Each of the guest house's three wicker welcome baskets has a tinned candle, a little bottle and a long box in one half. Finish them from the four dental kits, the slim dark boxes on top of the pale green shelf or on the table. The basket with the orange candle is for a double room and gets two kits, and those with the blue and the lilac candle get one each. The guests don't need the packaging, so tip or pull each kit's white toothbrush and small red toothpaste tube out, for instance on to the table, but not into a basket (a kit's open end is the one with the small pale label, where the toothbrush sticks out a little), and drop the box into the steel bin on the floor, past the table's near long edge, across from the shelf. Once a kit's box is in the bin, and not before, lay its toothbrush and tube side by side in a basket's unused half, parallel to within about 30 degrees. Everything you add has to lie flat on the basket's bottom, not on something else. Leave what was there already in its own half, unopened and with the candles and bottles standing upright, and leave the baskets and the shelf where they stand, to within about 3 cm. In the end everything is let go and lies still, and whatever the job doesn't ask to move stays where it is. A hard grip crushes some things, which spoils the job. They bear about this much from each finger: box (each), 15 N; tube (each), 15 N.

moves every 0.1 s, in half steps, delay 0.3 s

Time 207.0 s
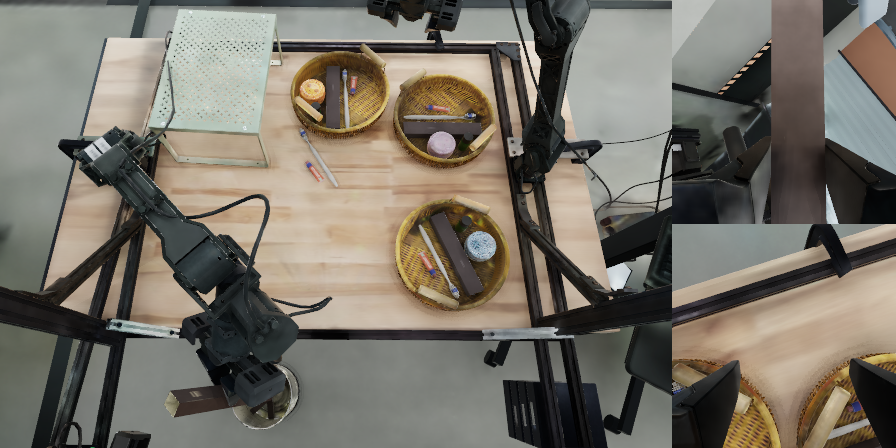C571 R544674427513594532595498469063 L457664235481564426575460447027

L462492478505488529500
L462494481504490527500
L466494483505490525500
L471496486505492522500
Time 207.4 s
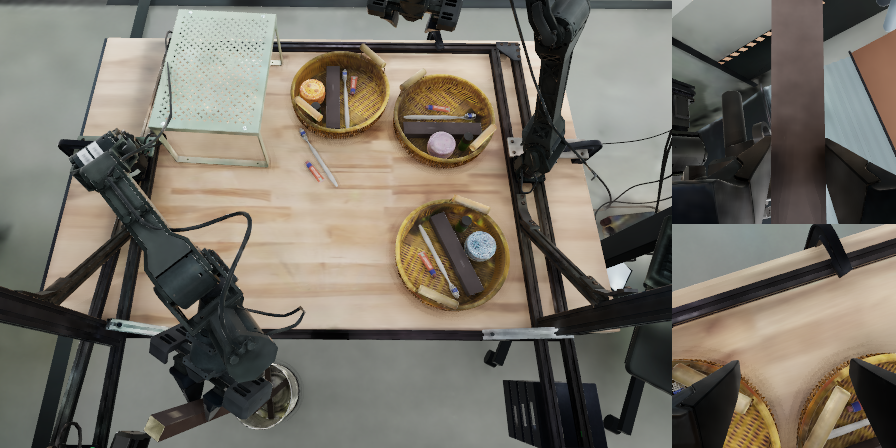C571 R544674427513594532595498469063 L449663230475562426587480454027

L474494488505494518500
L479496492505494515500
L485496493504494512500
L487498494501496510500
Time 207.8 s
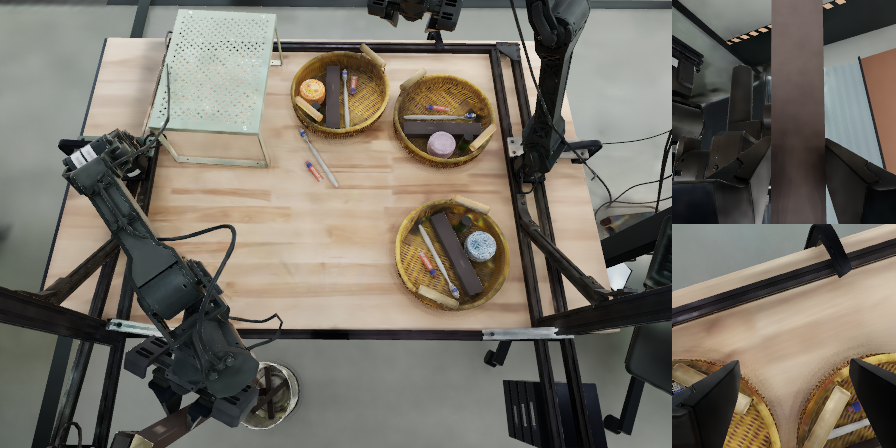C571 R544674427513594532595498469063 L443662227470561426591495459027

L490498496
hold
hold
hold
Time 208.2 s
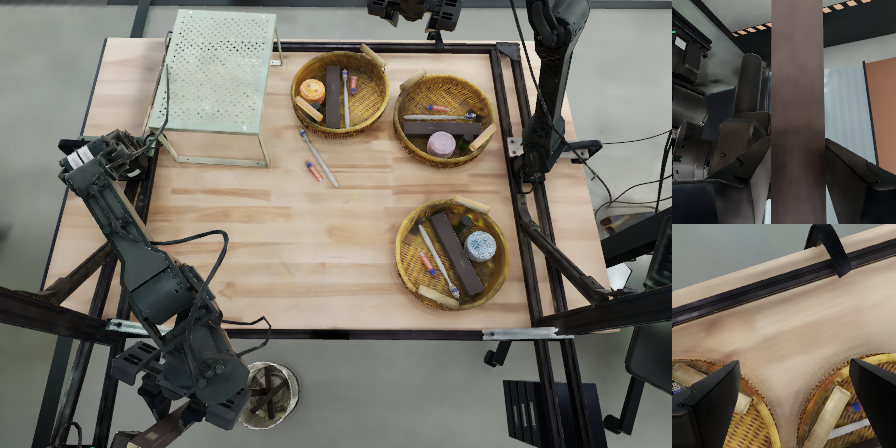C571 R544674427513594532595498469063 L441661226469560426592501462027

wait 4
R488504492498496499500
R455508474499486502500
R413516442497474501500
R379524406496462500500
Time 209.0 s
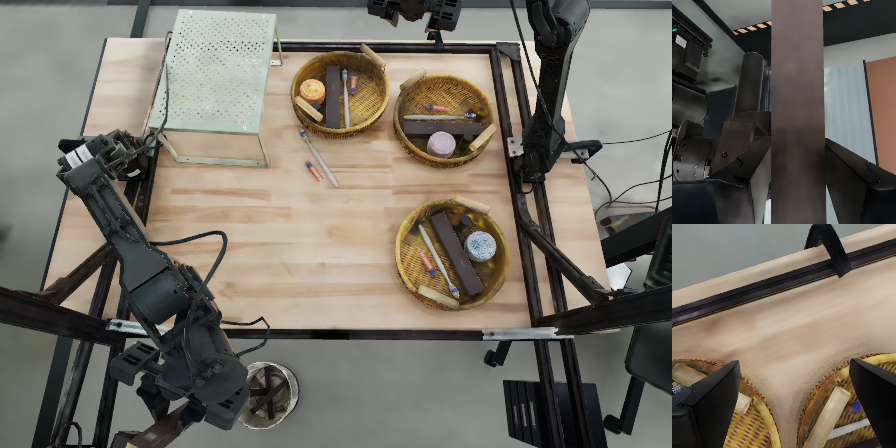C571 R543674427512594532595498470063 L441661226469560426592501462027

R359530372496452500500
R358538340494446501500
R366542315493444500500
R388546303494446498500
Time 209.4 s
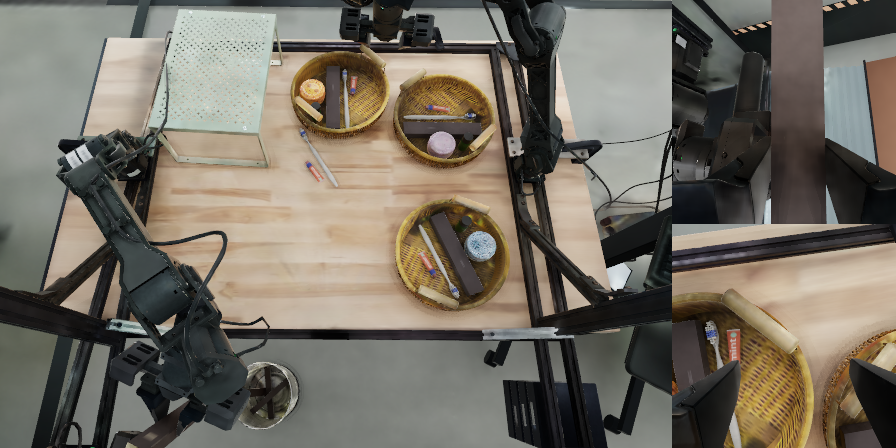C571 R521679410505595532600497494063 L441661226469560426592501462027

R414544303495450497500
R443540321497456498500
R464530359496466500500
R484522414498480499500
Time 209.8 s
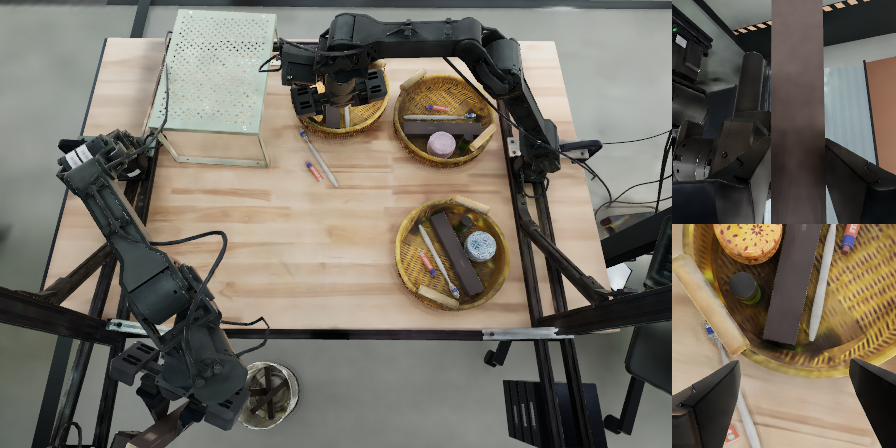C571 R498688372494596528595497531063 L441661226469560426592501462027

R494510468498494499500
R499502494
hold
hold
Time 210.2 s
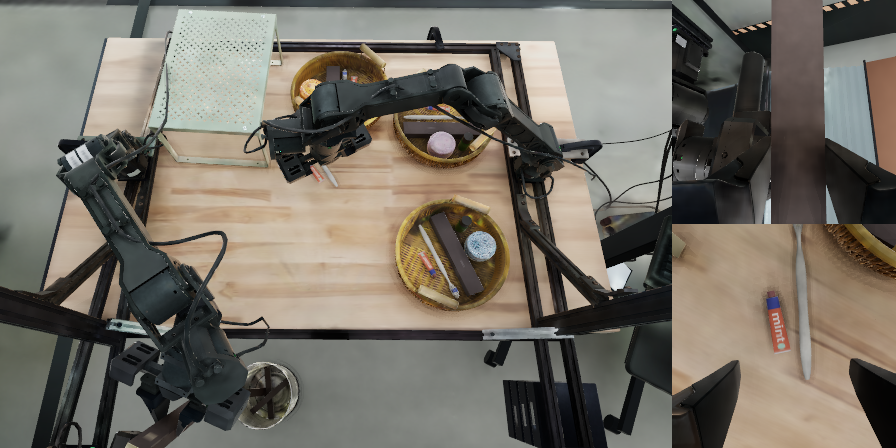C571 R493693352490596525588497547063 L441661226469560426592501462027

hold
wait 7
R496508510502498501469 L503500499502500501530
R495516518503498502469 L500500500502500501530
R493520522503498502480 L500500500500500500520
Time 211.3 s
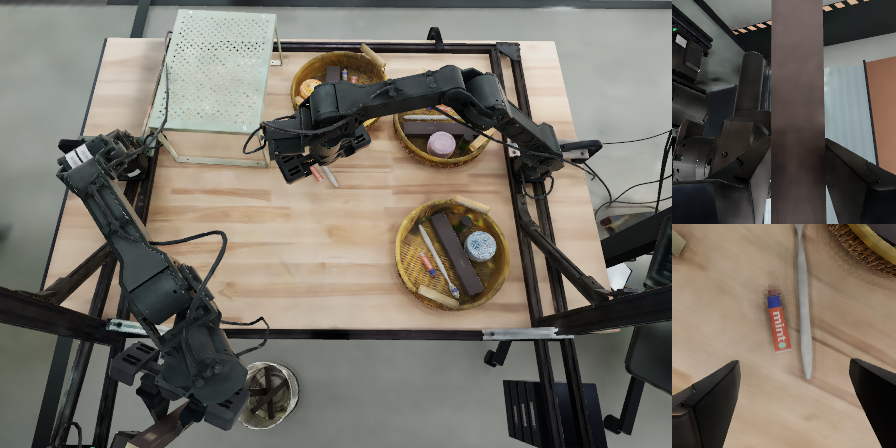C571 R493692352490597524589497546063 L441661226469560426592501462027

R495510516
R496510514
R494514520502498501500
R492518523
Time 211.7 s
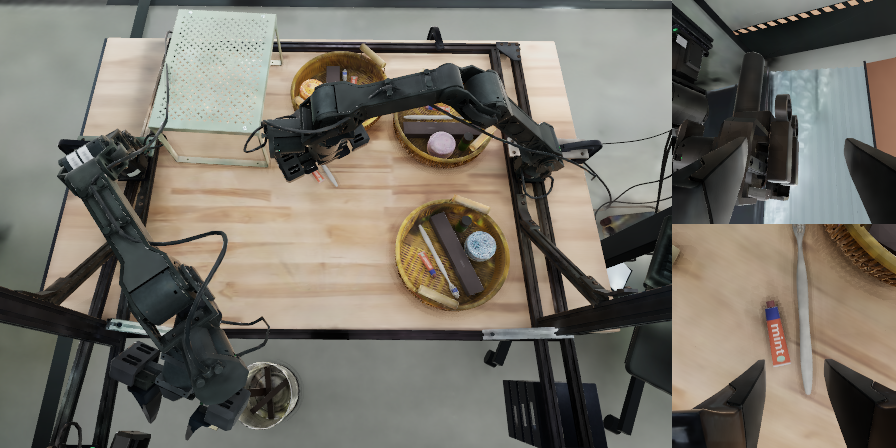C571 R492696356489596526588498547033 L441661226469560426592501462056

R492518523503498502500
R494514517
R495514518
R493516522502498501500
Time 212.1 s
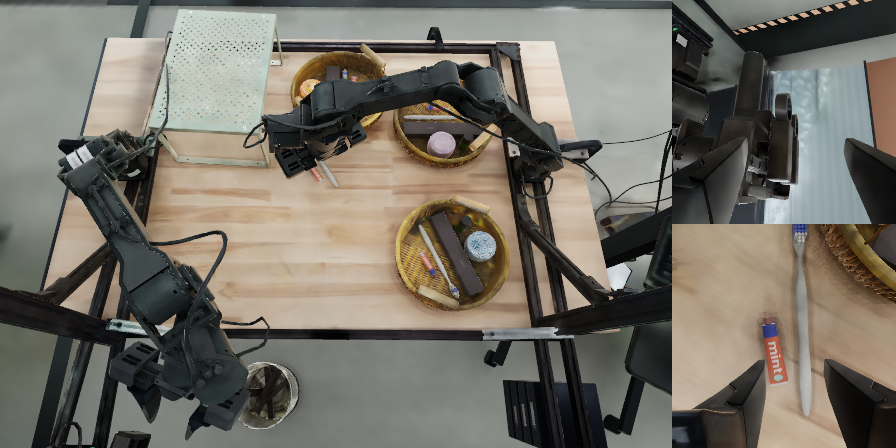C571 R491699360488596527588498548033 L441661226469560426592502462056

R494520525504496500500
R493520522
R494512517
R494516517502500501500
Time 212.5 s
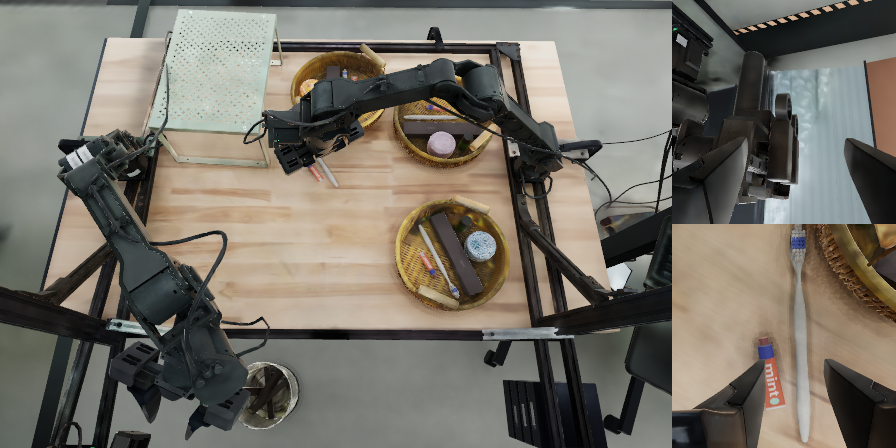C571 R490702364487595528587498549033 L441661226469560426592502462056

R493520519503498502500
R494522520
R494520520
R496522514
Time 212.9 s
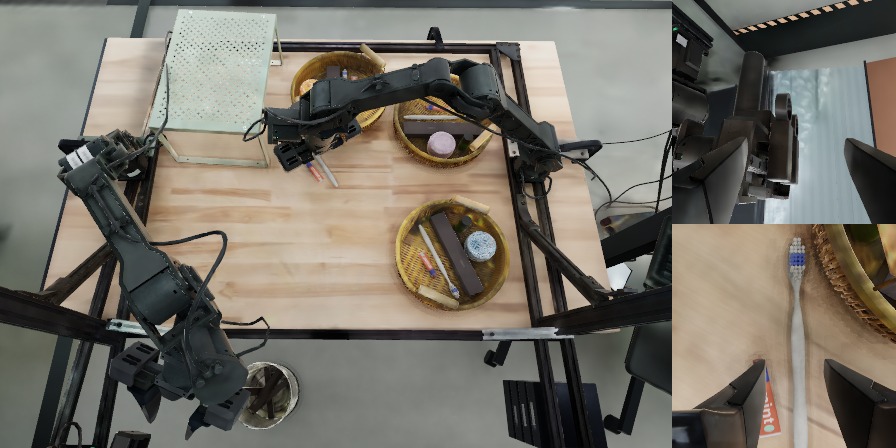C571 R489705367486595529587498550033 L441661226469560426592502462056

R498528511502498501500
R498524506
R500520504
R499516502
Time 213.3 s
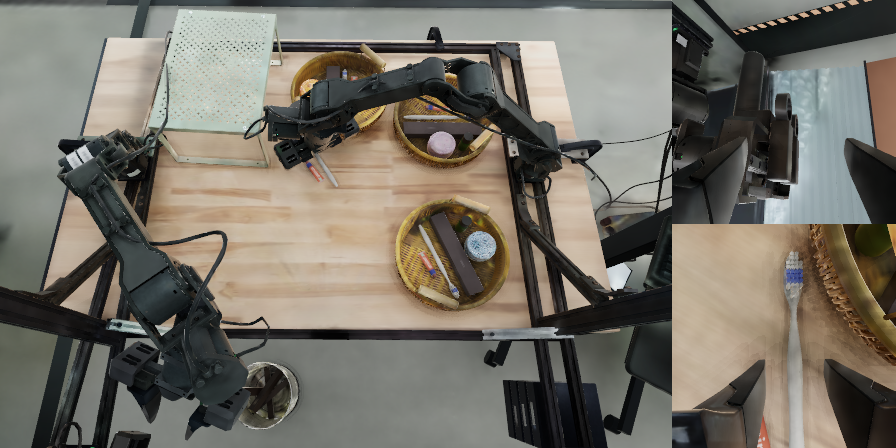C571 R488710370485594530586498551033 L441661226469560426592502462056

R500516500
R500508500
R502504501500500500468
R500502500500500500468
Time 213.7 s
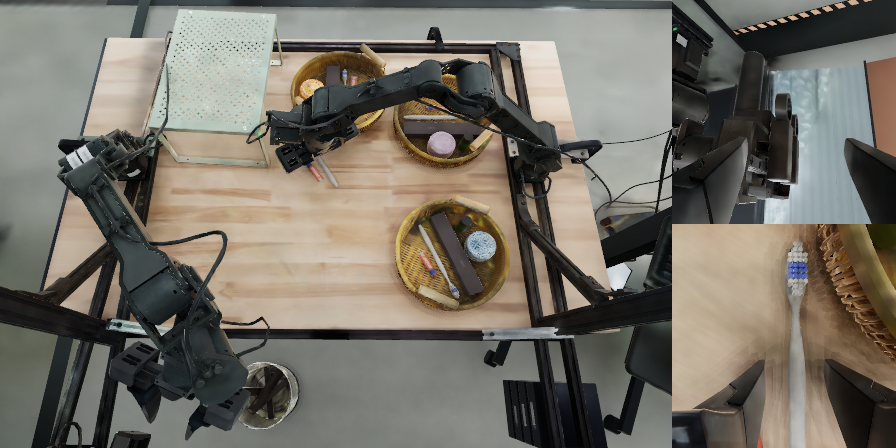C571 R488713371485594530586498551033 L441661226469560426592502462056

R500504500500500500480
R502502501501500498492
R503504499501500498492
R501502498500500500492
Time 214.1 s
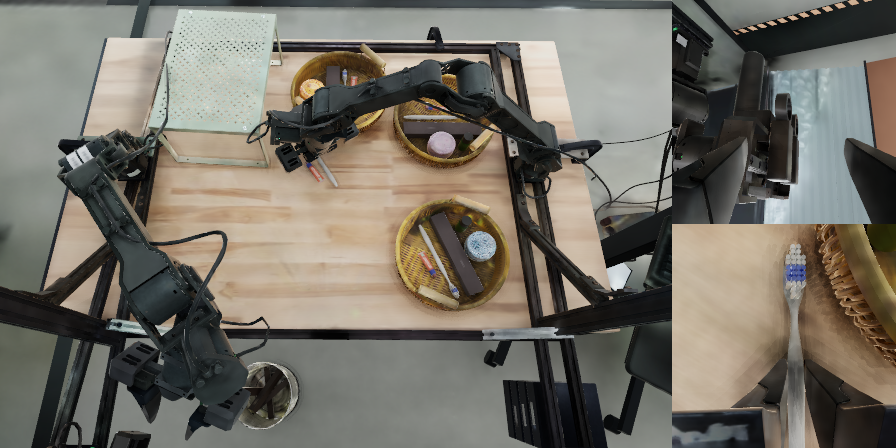C571 R488713371484594530586498551009 L441661226469560426592502462056

R503490499
R503478499
R501474498
R500468500
R502466501
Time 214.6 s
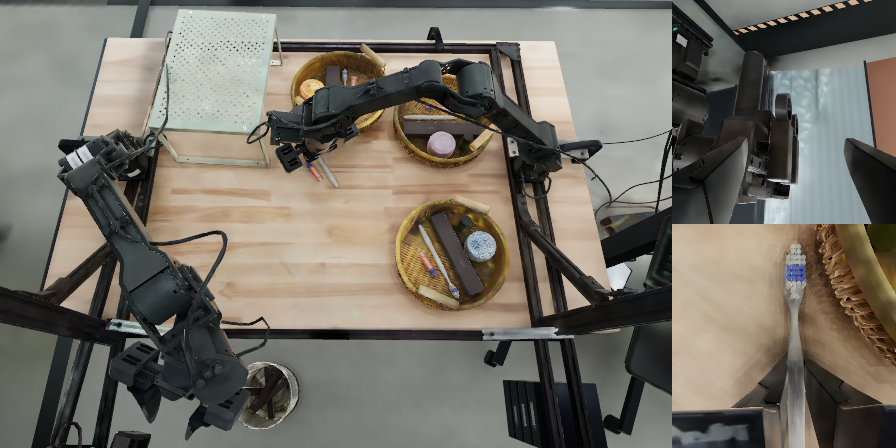C571 R488713371485594530586497551009 L441661226469560426592502462056

R502464501
R502464501
R502464501
R502470501
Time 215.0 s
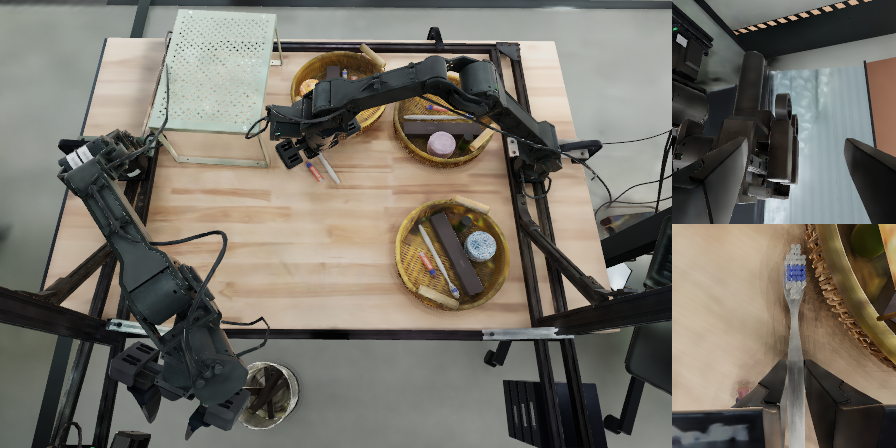C571 R489707371485594530586497551009 L441661226469560426592502462056

R502470501
R503470499
R503466499
R504468500
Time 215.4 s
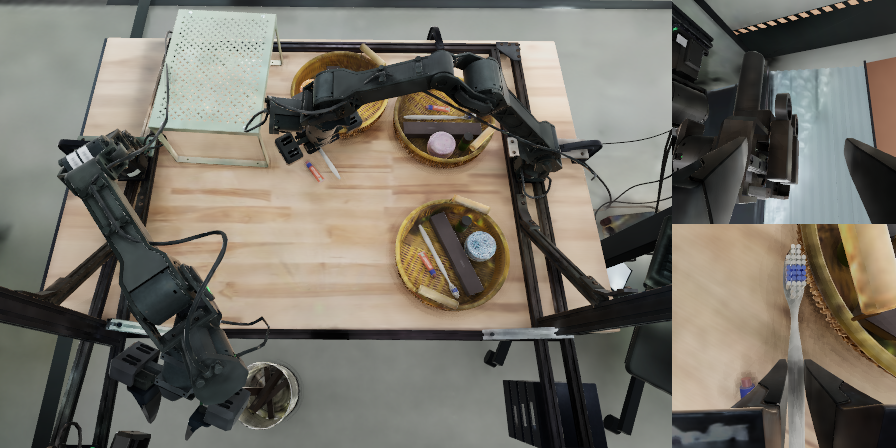C571 R489702371485594530586497551009 L441661226469560426592502462056

R502470501
R502472501
R502476501
R502478501
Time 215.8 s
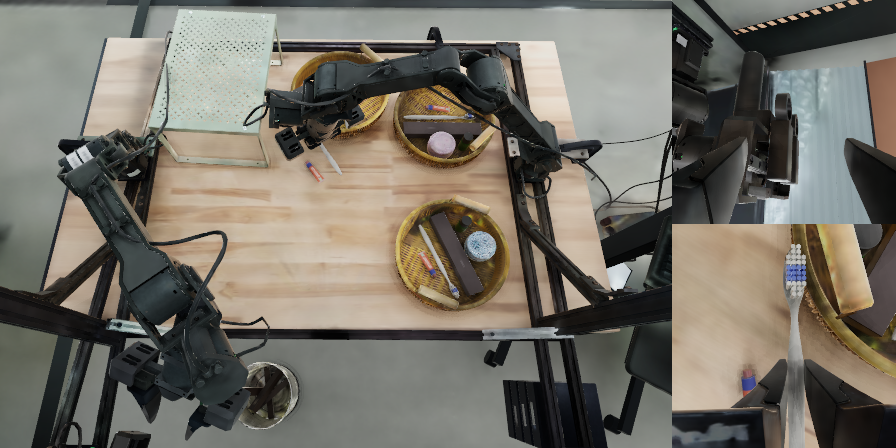C571 R490696370485594530586497551009 L441661226469560426592502462056

R502480501
R502480501
R502482501
R502482501
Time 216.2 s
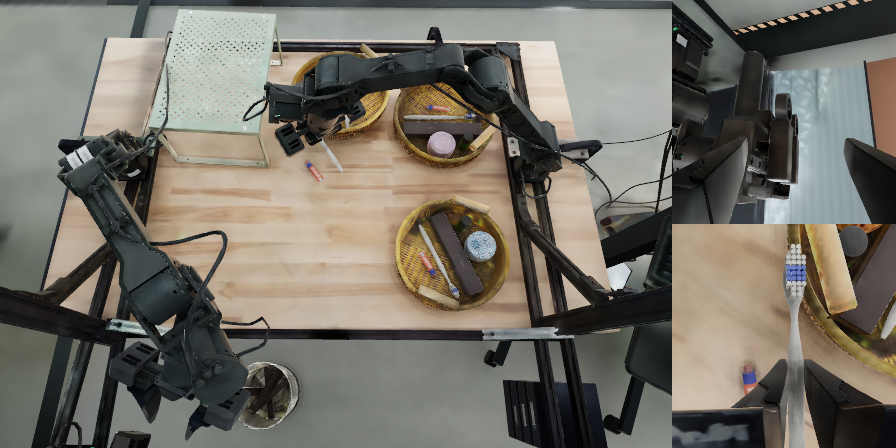C571 R491693370485594530586497551009 L441661226469560426592502462056

R500484500
R500484500
R500484500
R502484501
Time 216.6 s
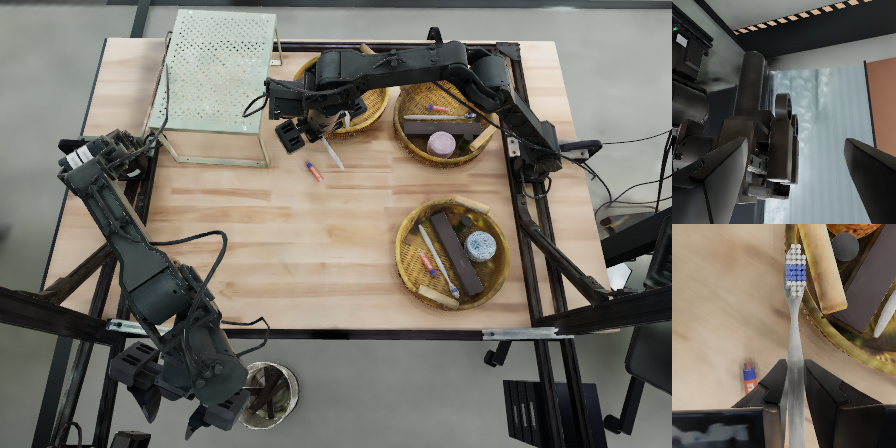C571 R491690370485594530586497551009 L441661226469560426592502462056

R500484500
R502484501
R500484500
R502488501
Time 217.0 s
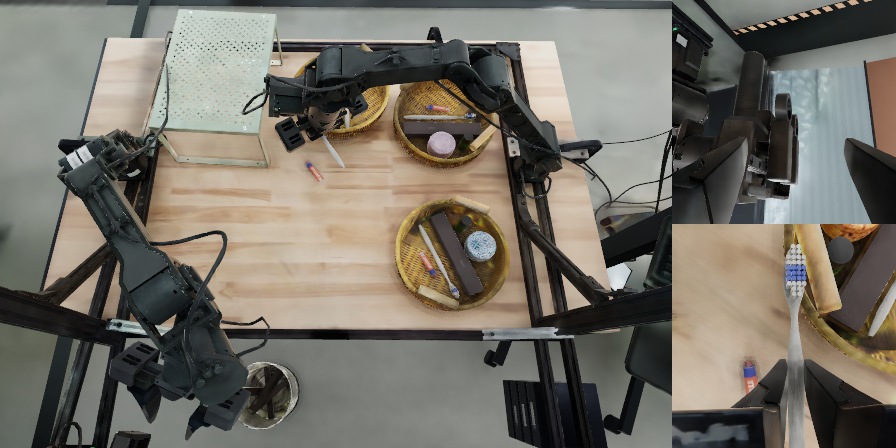C571 R491688370485594530586497551009 L441661226469560426592502462056

R500486500
R501486503
R500486500
R500494500
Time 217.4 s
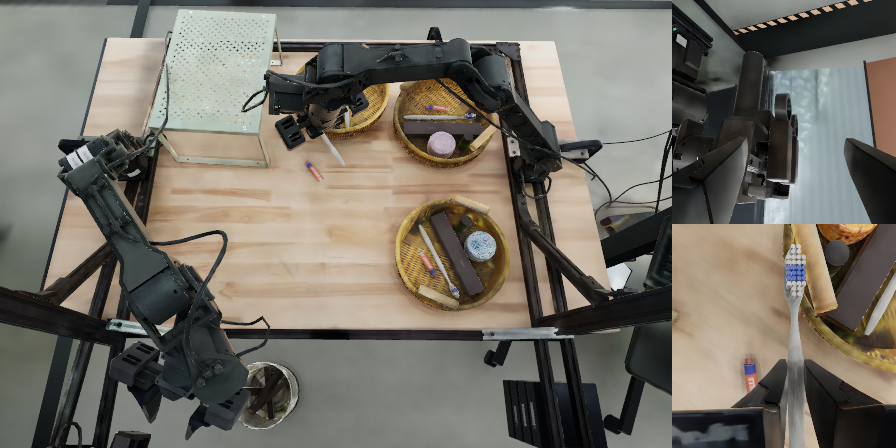C571 R491686370485594530586497551009 L441661226469560426592502462056

R499496502
R499496502
hold
R499494502
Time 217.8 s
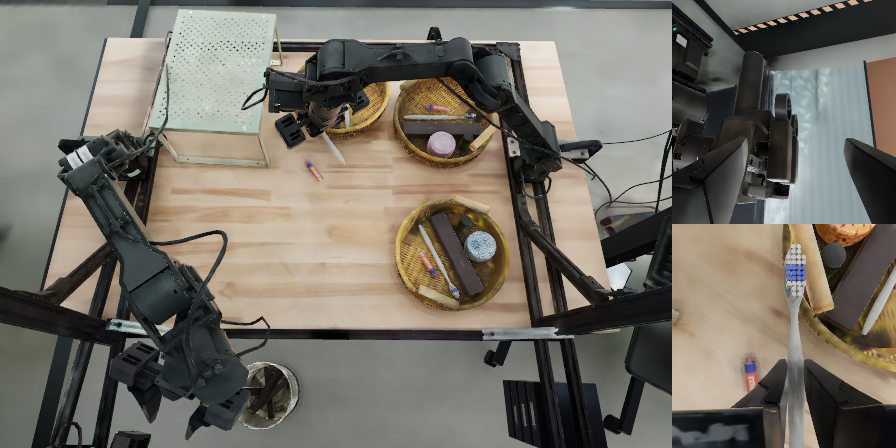C571 R492686370485594530586497551009 L441661226469560426592502462056

R499496502
hold
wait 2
R511504528499512497492
R538510593500542493492
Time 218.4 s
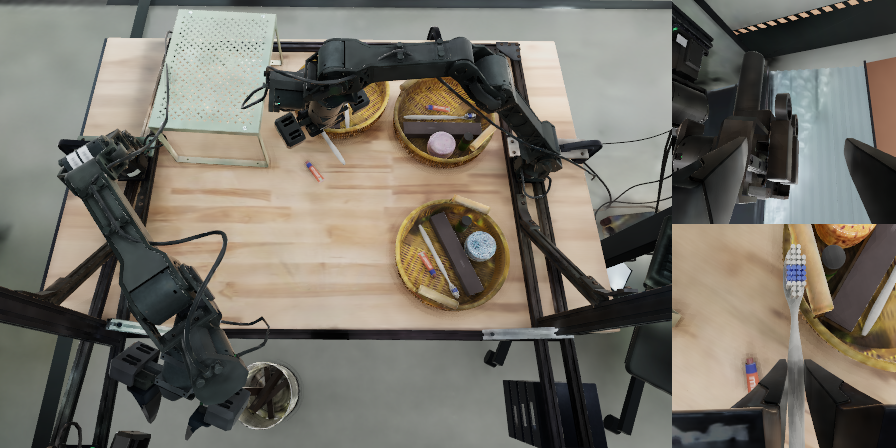C571 R491685370485594530586498551009 L441661226469560426592502462056

R575516664502576489492
R605516693503592488492
R613514669503586488492
R583508608502558489492
R537502543500524496492
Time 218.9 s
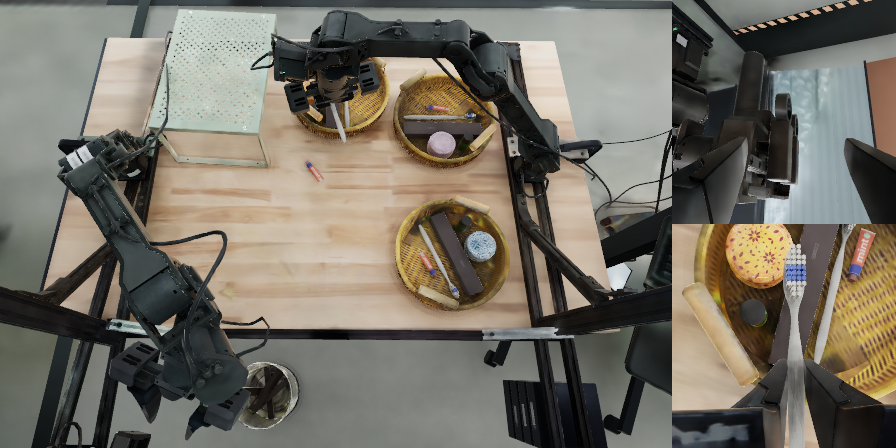C571 R505687397505594534599492510009 L441661226469560426592502462056

R506500506
hold
hold
hold
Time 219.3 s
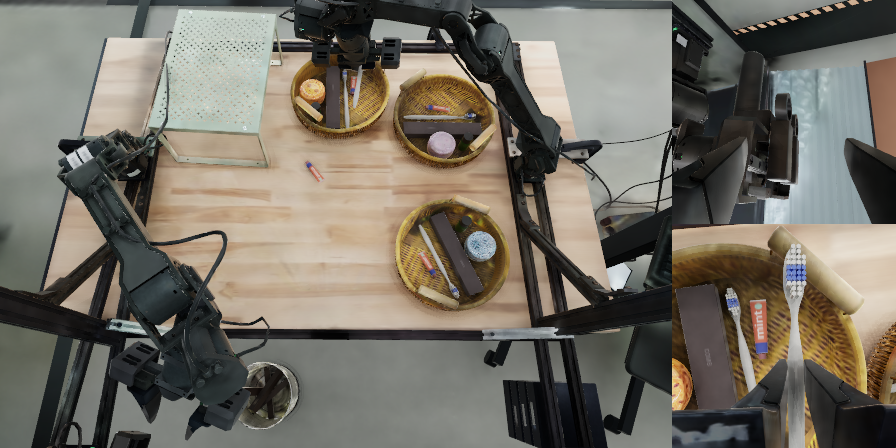C571 R515688411517593532598487484009 L441661226469560426592502462056

hold
R500520500
R498542499
R499562497500502500492
R501570498
R503564499
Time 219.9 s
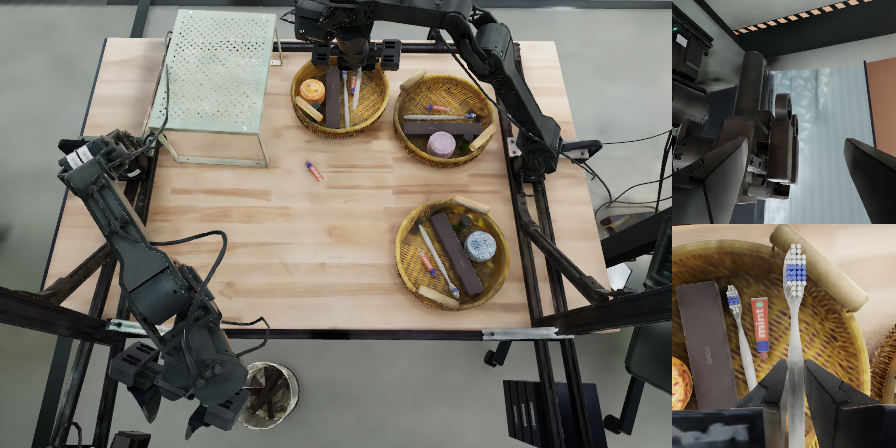C571 R515692411517593532598487484009 L441661226469560426592502462056

R500558500
R499546502
R501540498
R501526498
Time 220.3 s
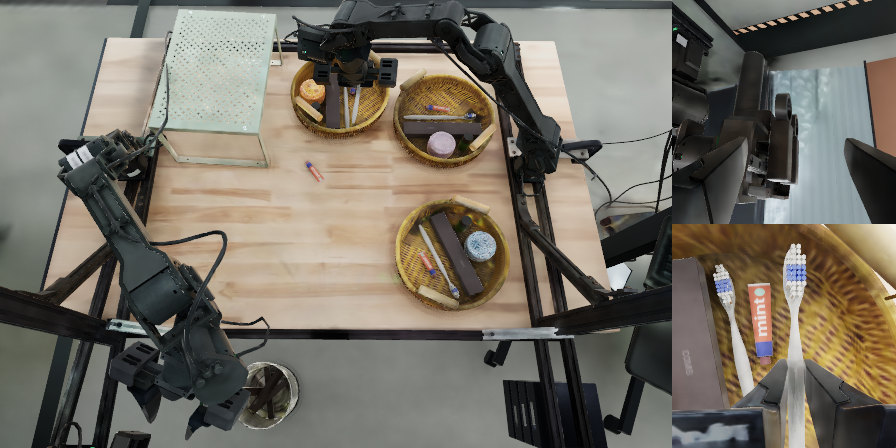C571 R516704410517593532598488484009 L441661226469560426592502462056

R503522499
R500512500501500498514
R500506500501500498506
hold
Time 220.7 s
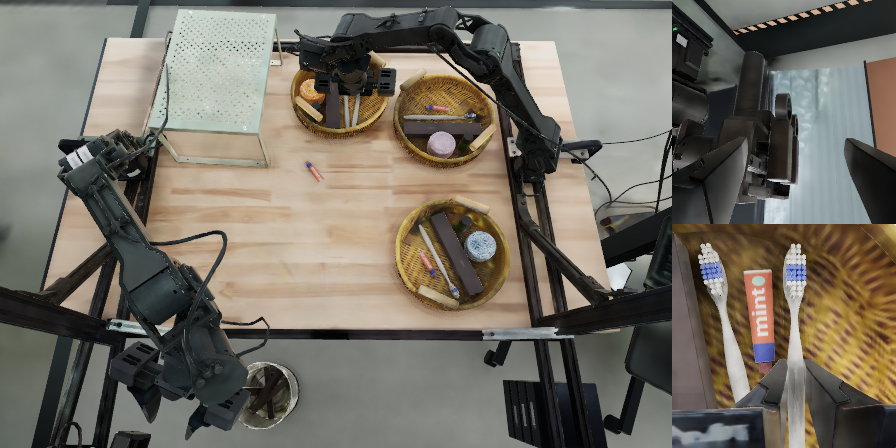C571 R516710410517593532598488484009 L441661226469560426592502462056

hold
hold
hold
hold
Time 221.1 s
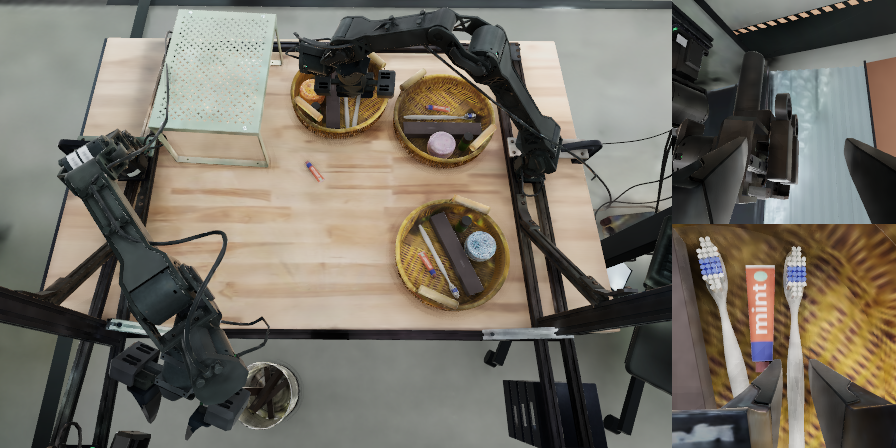C571 R516710410517593532598488484015 L441661226469560426592502462056

R502490501
R502478501
R498456499500500500528
R500440500500500500528
R500428500500500500518
R500428500
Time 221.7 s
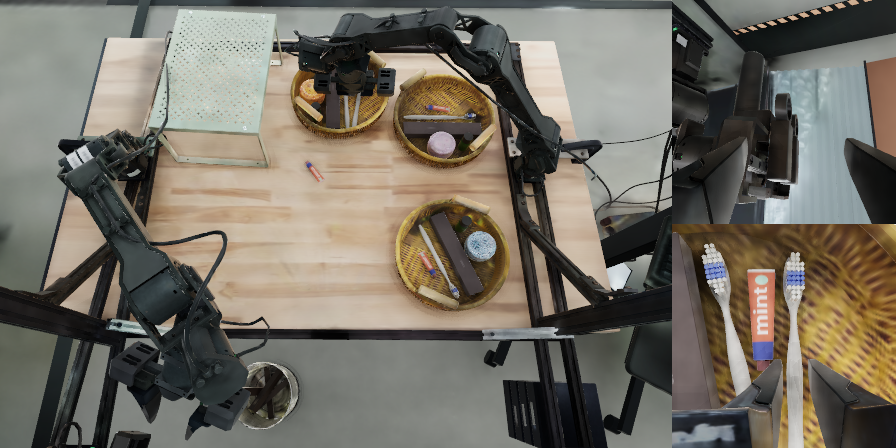C571 R515707410517593533598488484024 L441661226469560426592502462056

R500426500
R500428500
R500458500
R500488500
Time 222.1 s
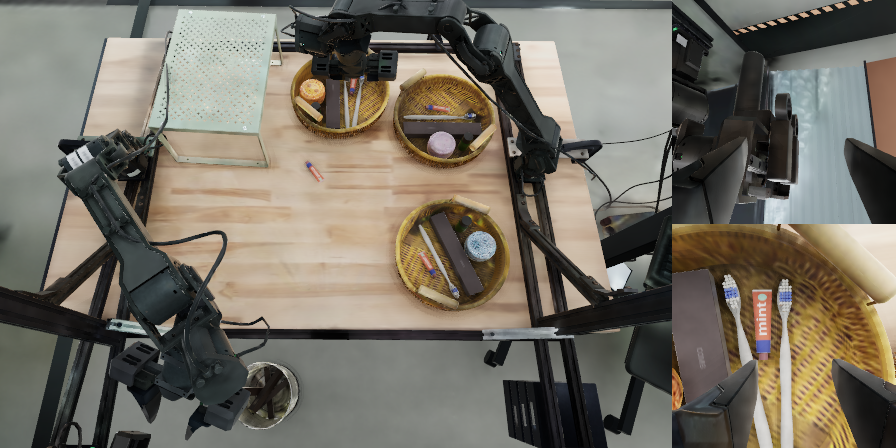C571 R515690410517593533598488484042 L441661226469560426592502462056

hold
hold
hold
hold
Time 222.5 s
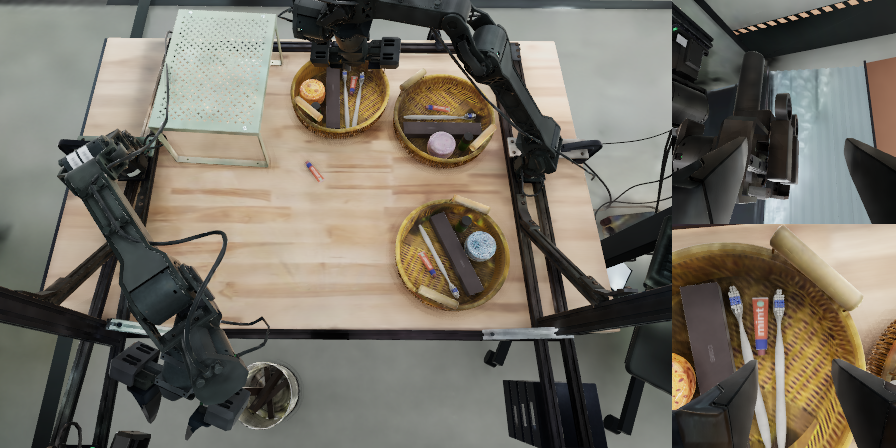C571 R515687410518593532598487484042 L441661226469560426592502462056

R489492465498486503500
R472480387492454505500
R469472326488428507500
R482476346491436506500
R496490429495470504500
R501498487
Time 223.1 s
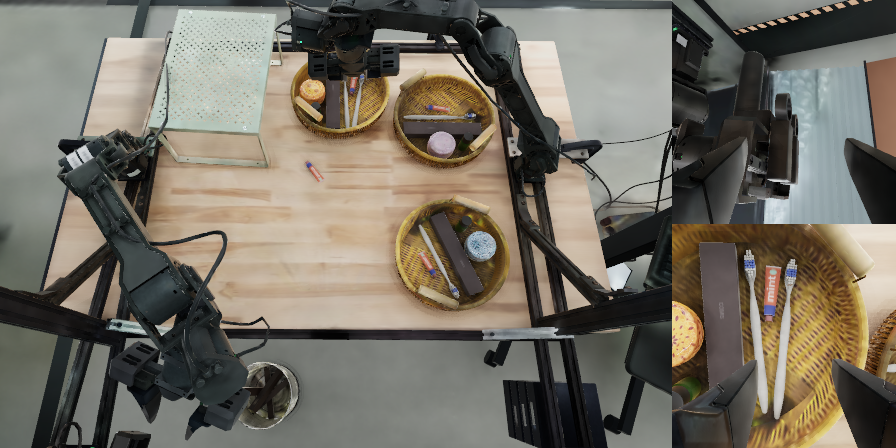C571 R511683391506595531599490511042 L441661226469560426592502462056

hold
hold
hold
hold
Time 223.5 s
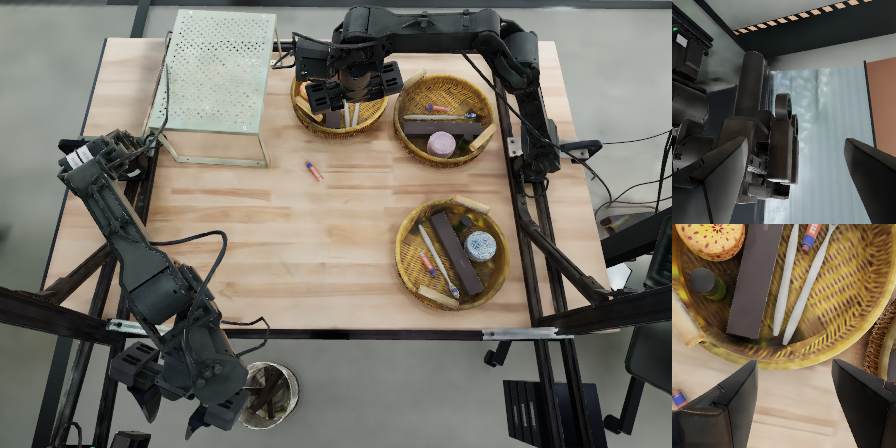C571 R510682383501595530597492524042 L441661226469560426592502462056

hold
R468518472499486502500
R401558402495452504500
R360590340491426506500
R388584348492434505500
R450540426496470502500
R489508488
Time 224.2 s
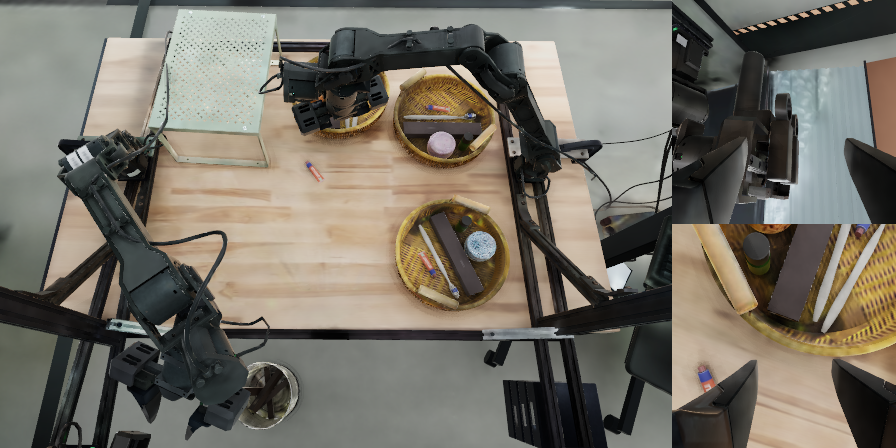C571 R495692365491596525586495550042 L441661226469560426592502462056

R498498506
hold
hold
hold
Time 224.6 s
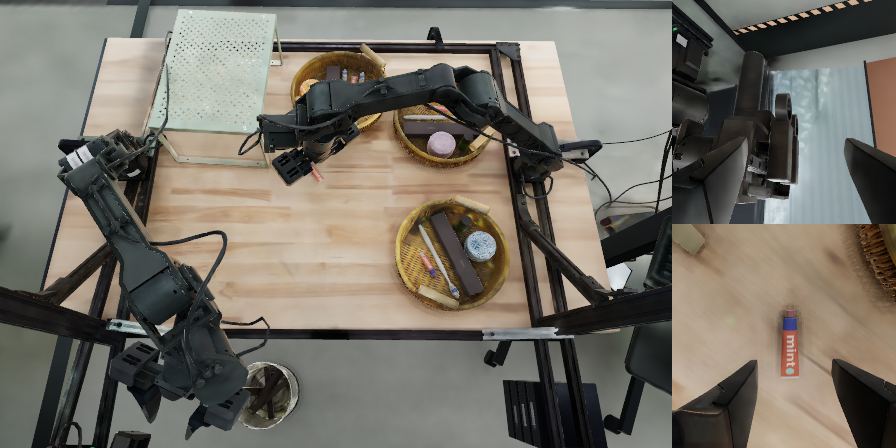C571 R489698356487597522579497561042 L441661226469560426592502462056

hold
R498518503500500500495
R495536508500500500495
R494550510500500500492
R494554510500502500494
R496550507
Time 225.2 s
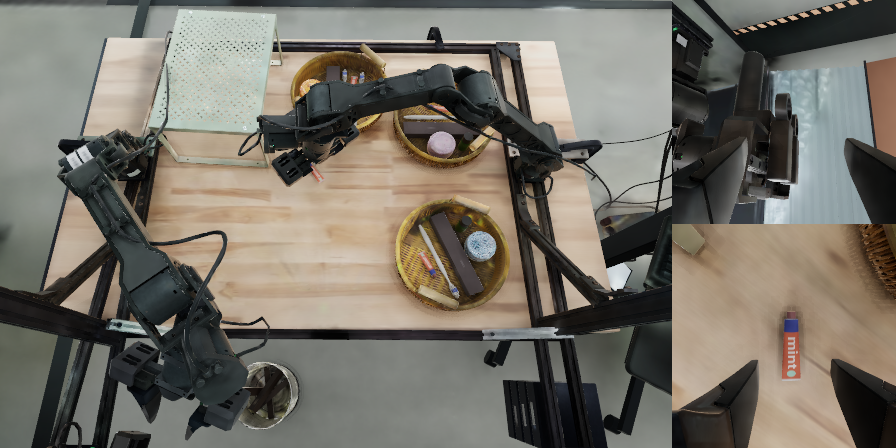C571 R488701357486597522579498561038 L441661226469560426592502462056

R498540503
R501530503
R500524500
R500514500
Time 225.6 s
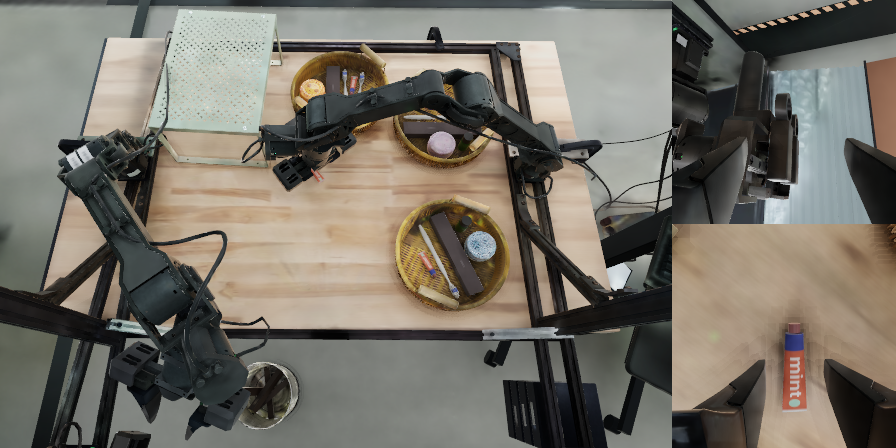C571 R487710358486597522580498561033 L441661226469560426592502462056

R500506500
R502502501500500500495
R500502500500500500495
R500502500500500500491
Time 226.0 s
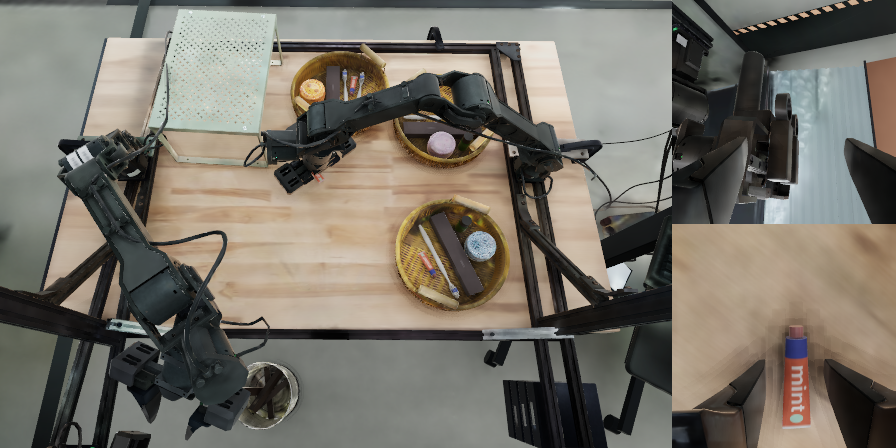C571 R487713358486597522580498560033 L441661226469560426592502462056

R500502500500500500491
R502502501500500500491
R502502501500500500491
R501502498500500500491
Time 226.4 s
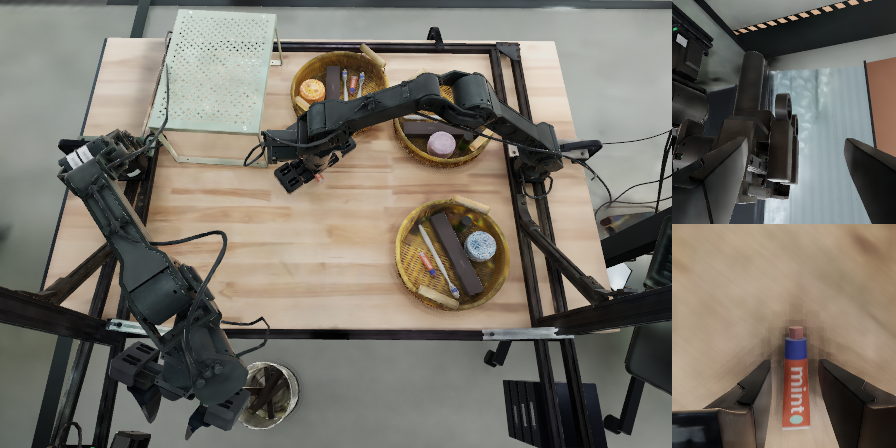C571 R487713358486597522580498560022 L441661226469560426592502462056

R501502498500500500493
hold
hold
hold
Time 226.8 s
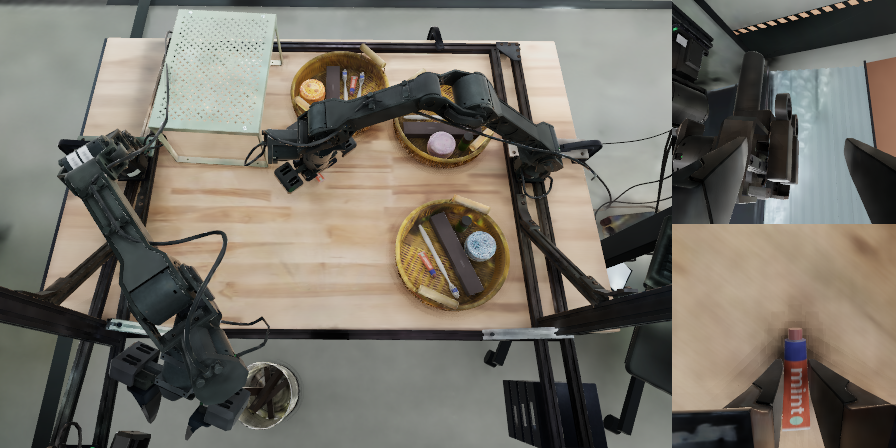C571 R487713359486596522580498560013 L441661226469560426592502462056

R503486499501500498507
R503468499
R503438499
R509418501
R512406500
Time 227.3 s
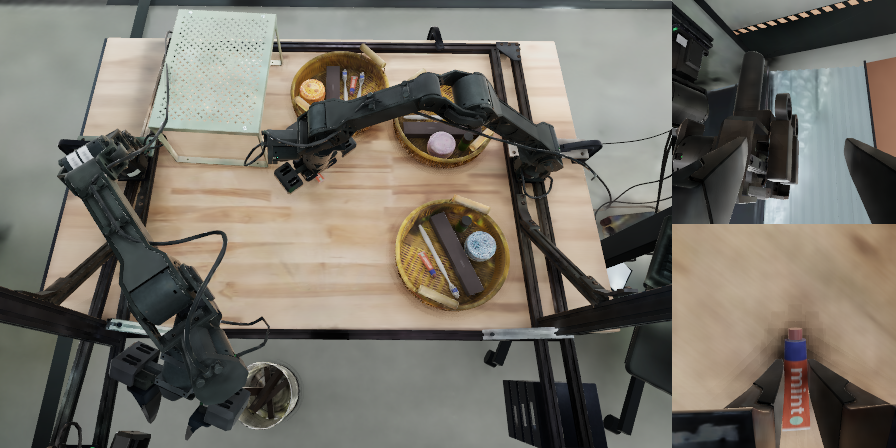C571 R488711358487597522579497561013 L441661226469560426592502462056

R516408501
R507442500
R502476501
R500496500
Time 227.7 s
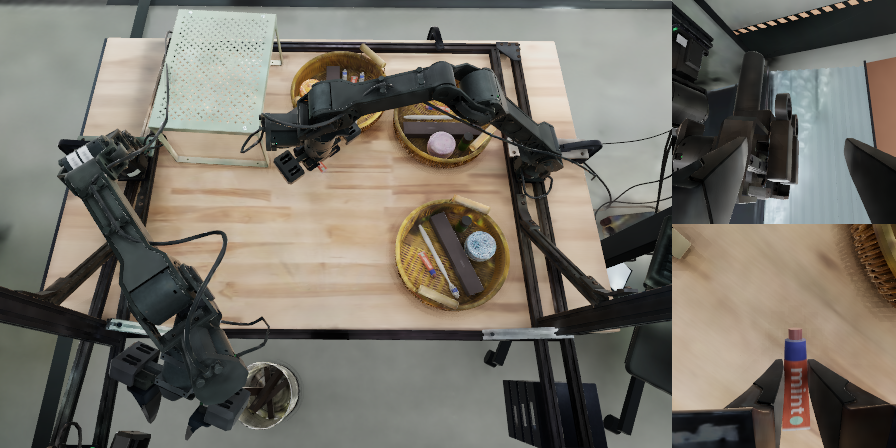C571 R490694358487597522579497561013 L441661226469560426592502462056

R499496502
hold
R497494501
hold
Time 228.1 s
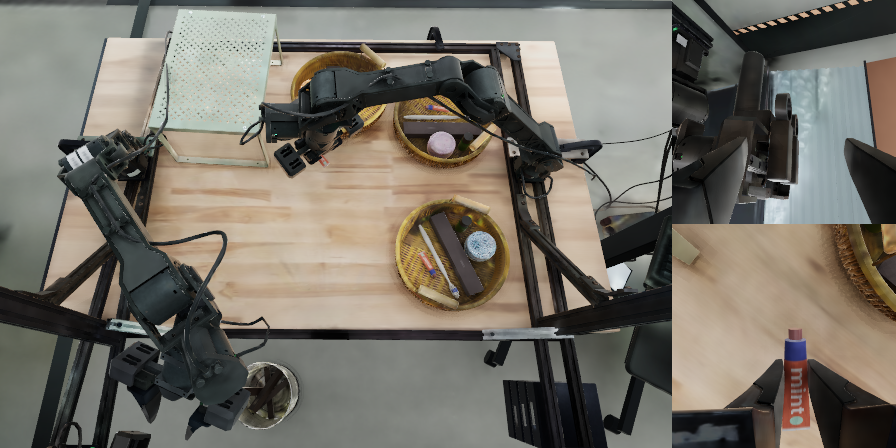C571 R490693358487597522579497561013 L441661226469560426592502462056

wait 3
R510496525501510498500
R538484589504538498500
R580470660510570495500
R619460700514592492500
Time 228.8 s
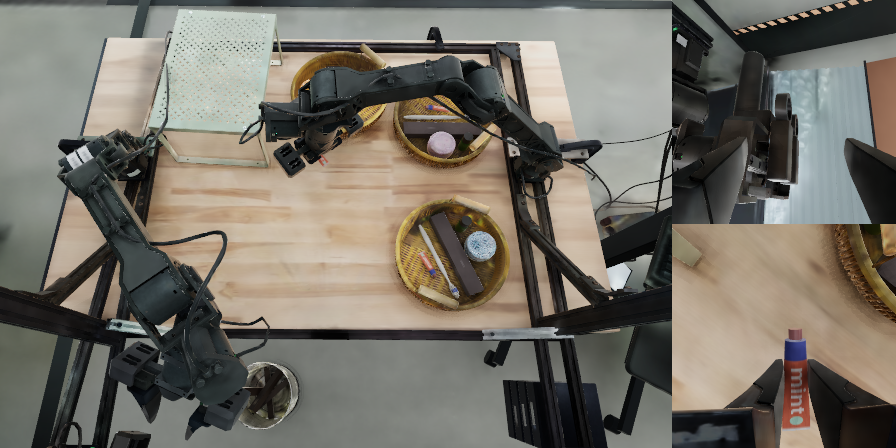C571 R490692359487597522580497560013 L441661226469560426592502462056

R639454691519594493500
R636460651516580494500
R597476590510552495500
R541490533504522498500
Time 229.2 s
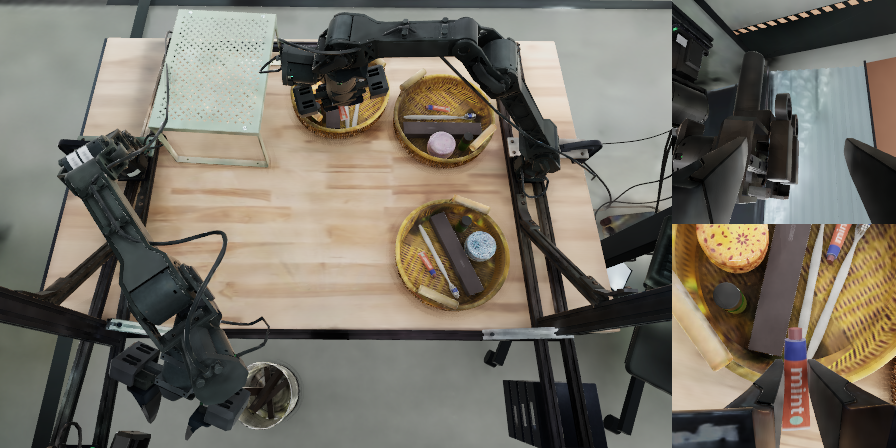C571 R512684394508594534599490507013 L441661226469560426592502462056

R507498504
hold
hold
hold
